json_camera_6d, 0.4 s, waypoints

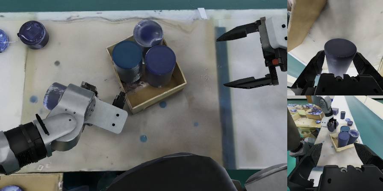R 149 -61 550, -91 18 37, -9 -96 25, 81. L -124 32 678, -9 9 99, -36 92 -12, 63. Camera 717, 0 -23 -97
{"right": {"position": [0.149, -0.061, 0.550], "rotation": [-0.404, -0.194, -0.894, -0.089, -0.964, 0.250], "gripper": 0.081}, "left": {"position": [-0.124, 0.032, 0.678], "rotation": [0.928, 0.370, 0.047, -0.363, 0.925, -0.116], "gripper": 0.063}}

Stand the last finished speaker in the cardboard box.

{"right": {"position": [0.149, -0.061, 0.551], "rotation": [-0.404, -0.193, -0.894, -0.089, -0.965, 0.248], "gripper": 0.082}, "left": {"position": [-0.121, 0.015, 0.619], "rotation": [0.982, 0.043, -0.185, -0.026, 0.995, 0.094], "gripper": 0.048}}
